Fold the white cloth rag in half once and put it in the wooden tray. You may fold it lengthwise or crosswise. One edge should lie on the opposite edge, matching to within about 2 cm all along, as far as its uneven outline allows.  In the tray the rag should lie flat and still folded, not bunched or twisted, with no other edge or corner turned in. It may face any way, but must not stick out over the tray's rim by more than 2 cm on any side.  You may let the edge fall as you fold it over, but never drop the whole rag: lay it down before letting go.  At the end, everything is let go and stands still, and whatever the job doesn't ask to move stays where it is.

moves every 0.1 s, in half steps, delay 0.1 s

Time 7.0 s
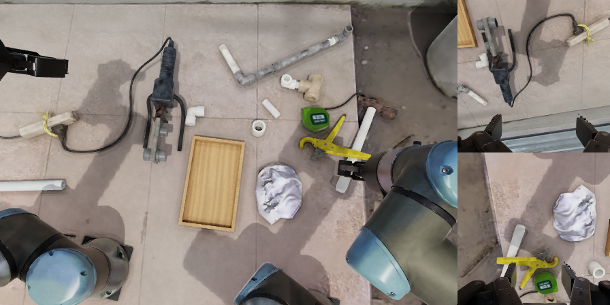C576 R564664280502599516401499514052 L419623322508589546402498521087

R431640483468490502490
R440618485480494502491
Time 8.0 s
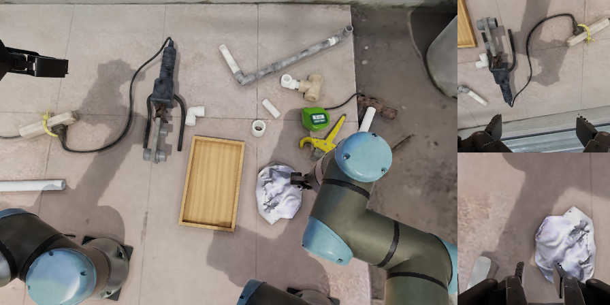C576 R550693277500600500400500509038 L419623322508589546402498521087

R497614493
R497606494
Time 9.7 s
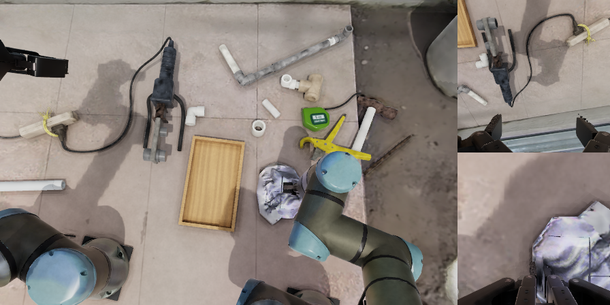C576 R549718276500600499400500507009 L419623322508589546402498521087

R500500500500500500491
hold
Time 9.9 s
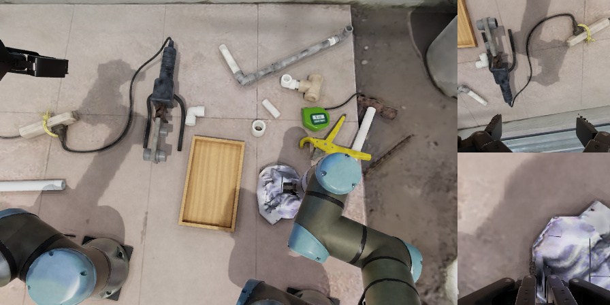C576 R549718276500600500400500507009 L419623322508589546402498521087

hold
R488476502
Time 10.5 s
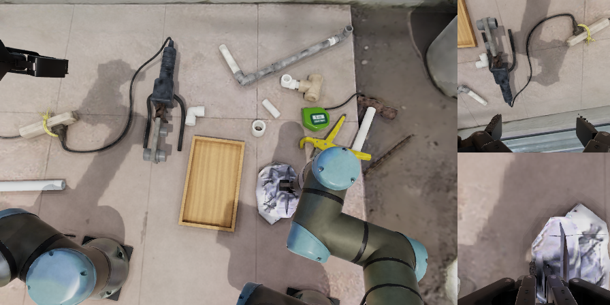C576 R544708276500600499400500508009 L419623322508589546402498521087

R445430509
R434436509500504500491
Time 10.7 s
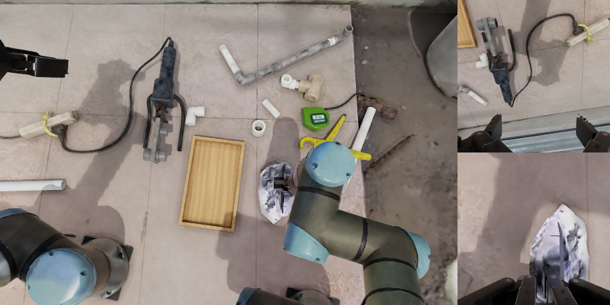C576 R540704277500600500400500509009 L419623322508589546402498521087

R429438510
R418458510500504500491
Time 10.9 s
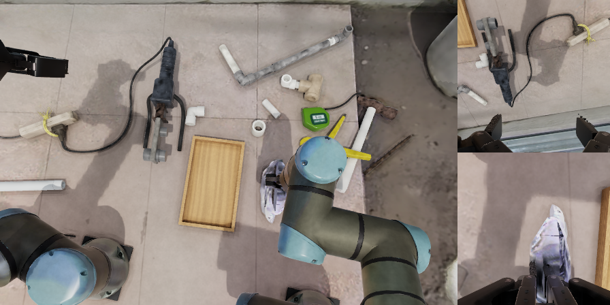C576 R533697278500600500400500510009 L419623322508589546402498521087

R412474509
R406494510
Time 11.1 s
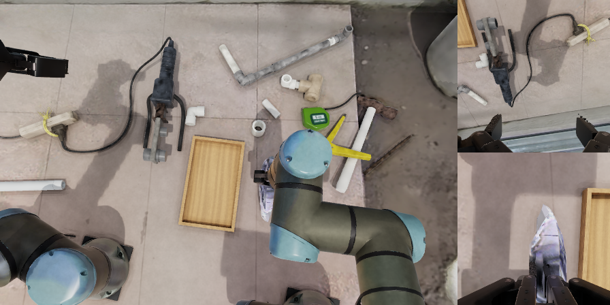C576 R527694278500600500401500511009 L419623322508589546402498521087

R407498512500502500491
R407506512
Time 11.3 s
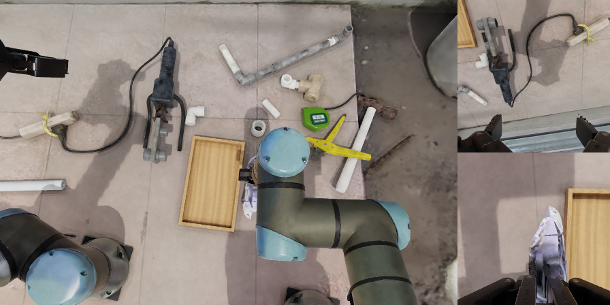C576 R516694279500600500401500511009 L419623322508589546402498521087

R409510512
R410518511
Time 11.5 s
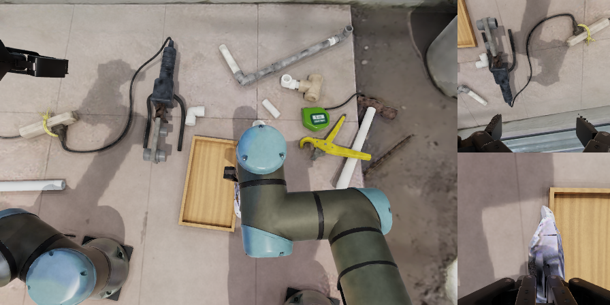C576 R508695280500600500401500512009 L419623322508589546402498521087

R414522510
R418526510
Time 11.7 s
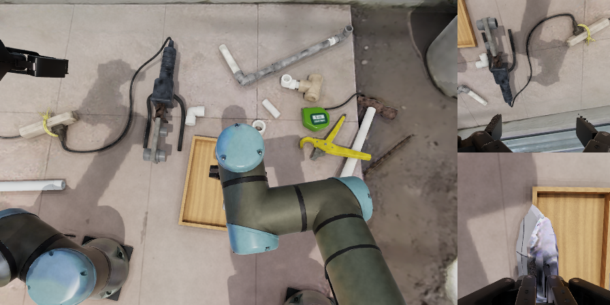C576 R500696281500600500401500512009 L419623322508589546402498521087

R422528509
R427528510
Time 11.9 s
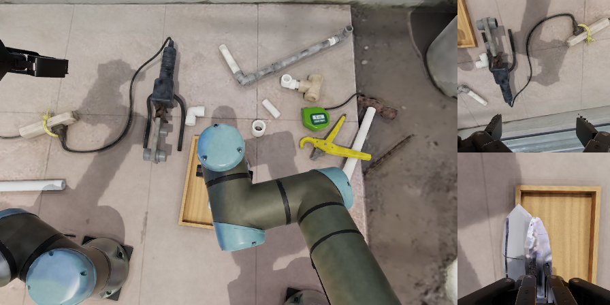C576 R495698282500600500401500512009 L419623322508589546402498521087

R429530510
R434526509
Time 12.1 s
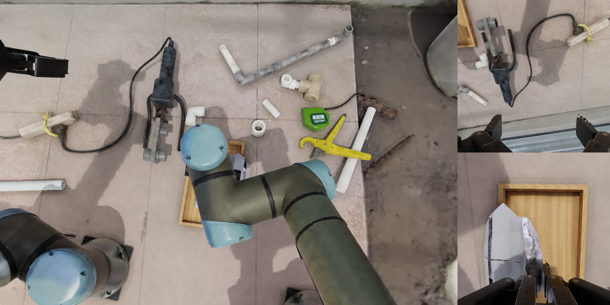C576 R487701283500600500401500512009 L419623322508589546402498521087

R438526506
R448518506
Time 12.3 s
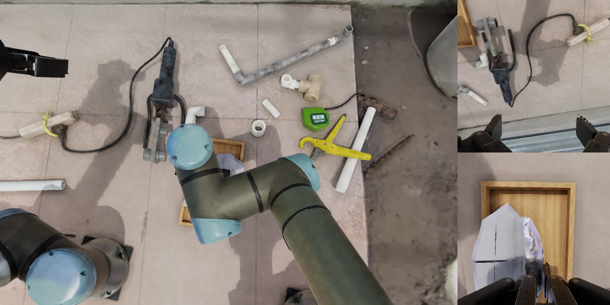C576 R481704284500600500401500512009 L419623322508589546402498521087

R456514504
R474506505
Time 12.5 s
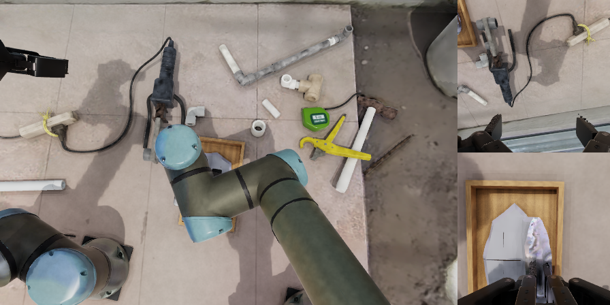C576 R477705284500600500401500512009 L419623322508589546402498521087

R488504502
hold
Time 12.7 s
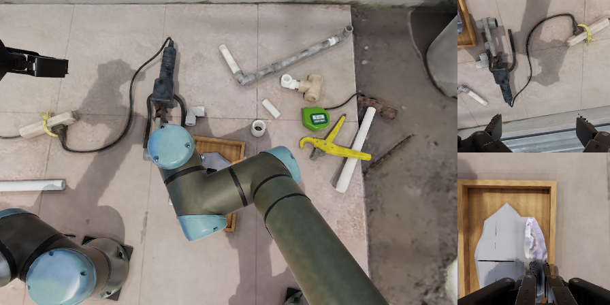C576 R476706284500600500401500512009 L419623322508589546402498521087

hold
hold
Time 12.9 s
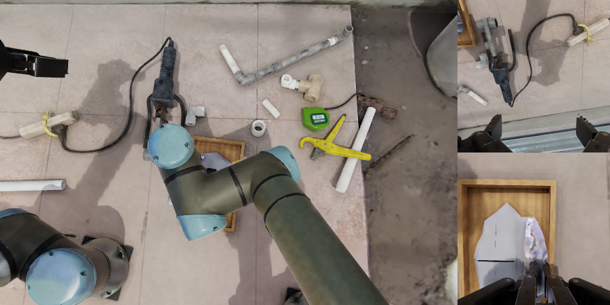C576 R476706284500600500401500512009 L419623322508589546402498521087

hold
hold
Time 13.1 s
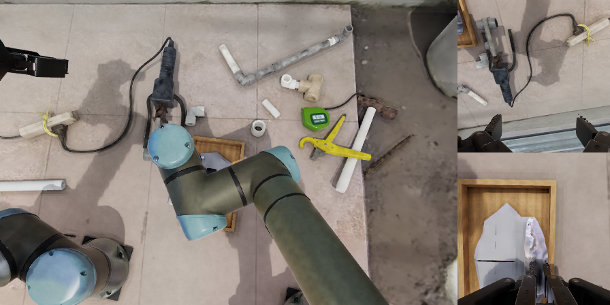C576 R476706284500600500401500512009 L419623322508589546402498521087

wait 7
R516498497
R530498496
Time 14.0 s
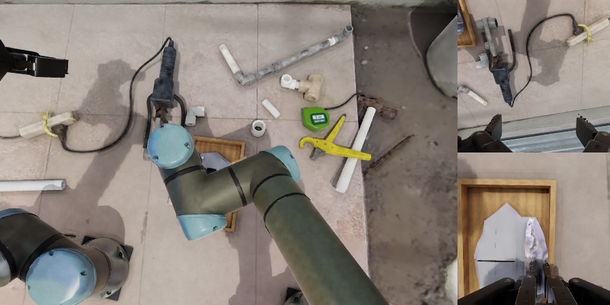C576 R476706284500600500401500512009 L419623322508589546402498521087

R551494492
R558490493
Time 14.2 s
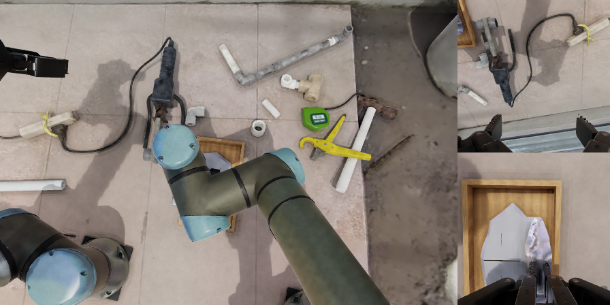C576 R480705284500600500401500512009 L419623322508589546402498521087

R564492492
R564498492
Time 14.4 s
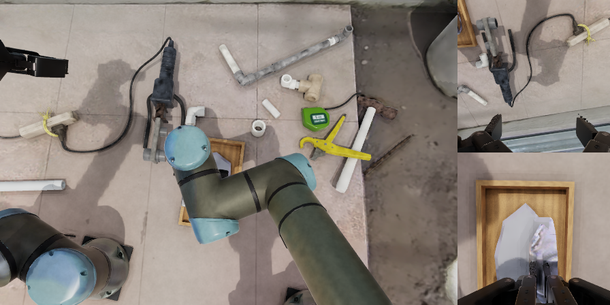C576 R485704283500600500401500512009 L419623322508589546402498521087

R560510493
R554518494
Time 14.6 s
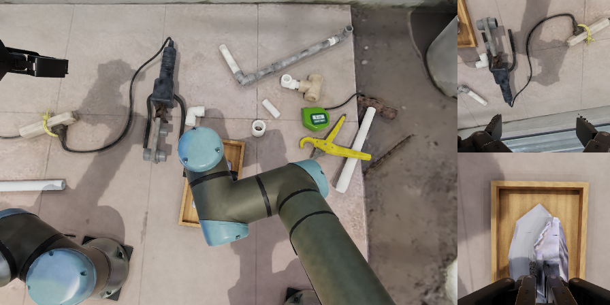C576 R490705283500600500401500512009 L419623322508589546402498521087

R542524496
R534524496
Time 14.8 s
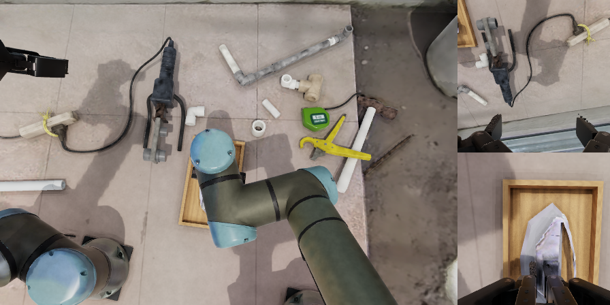C576 R494707282500600500401500512009 L419623322508589546402498521087

R522522498
R518524499
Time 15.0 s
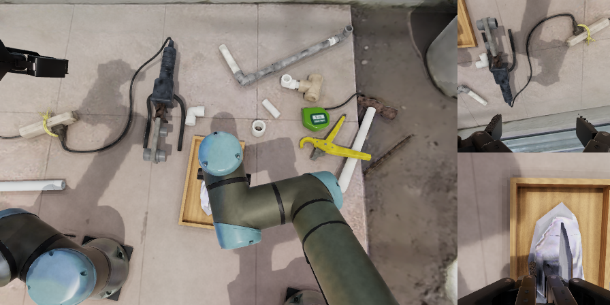C576 R497709282500600500401500512009 L419623322508589546402498521087

R510516498
R506508499
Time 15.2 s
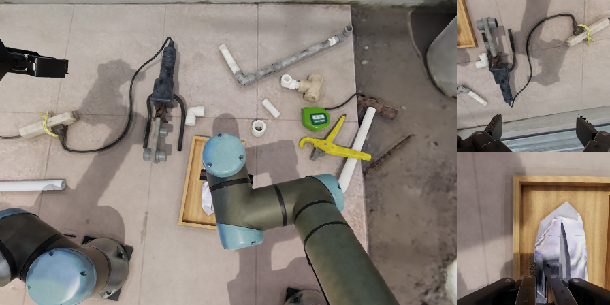C576 R498711282500600500401500512009 L419623322508589546402498521087

hold
hold
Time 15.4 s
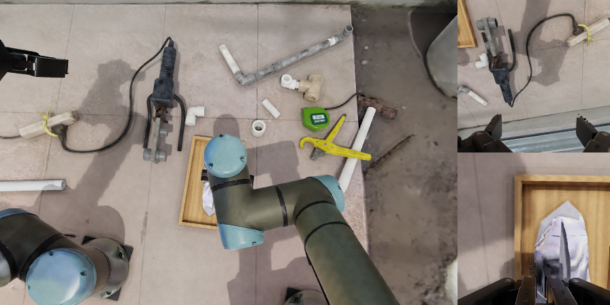C576 R498711282500600500401500512009 L419623322508589546402498521087

hold
R502500500500500500517
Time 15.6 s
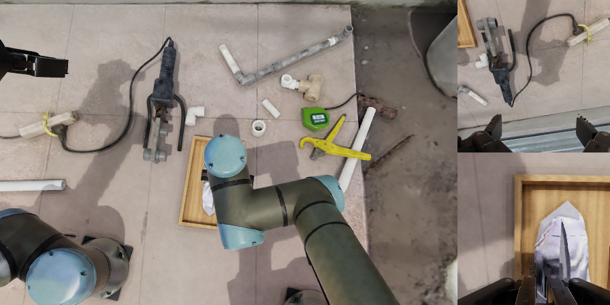C576 R498711282500600500401500512009 L419623322508589546402498521087

R502498500500500500517
R502496500500500500517
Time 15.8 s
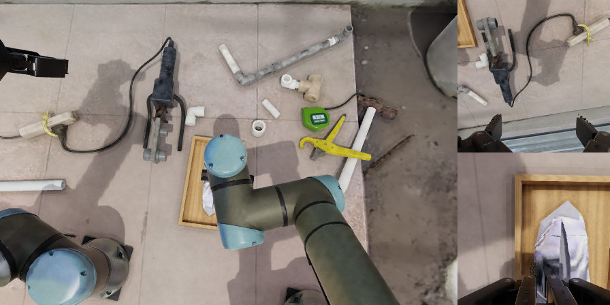C576 R499711282500600500401500512018 L419623322508589546402498521087

R500494500500500500507
R500466502
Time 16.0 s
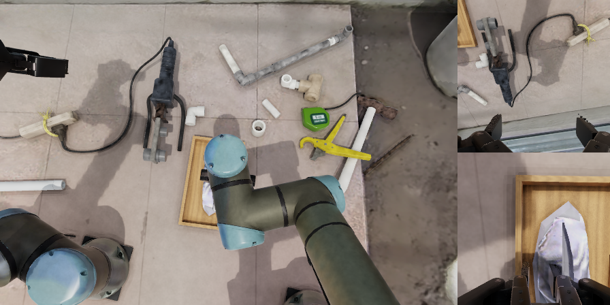C576 R499711281500600500401500512026 L419623322508589546402498521087

R498436502
R493406518500500500524
